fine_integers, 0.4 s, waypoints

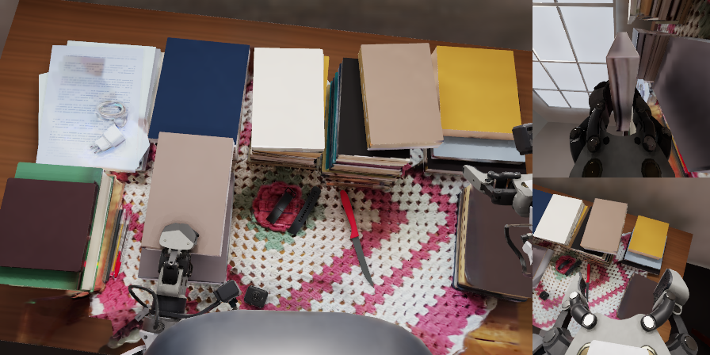R 452 -344 303, 77 21 -60, 27 -96 2, 121. L 337 163 157, 99 -9 6, 5 -2 -100, 26. Camera 188 6 1001, 29 2 -96, 6 -100 0
45236,-34398,30336,-26951,-3864,-13434,12060,33701,16313,15688,-11422,12208,-13143,2568

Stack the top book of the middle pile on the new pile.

45236,-34398,30336,-26951,-3864,-13434,12060,30589,18134,9688,-12756,13536,-11915,1188
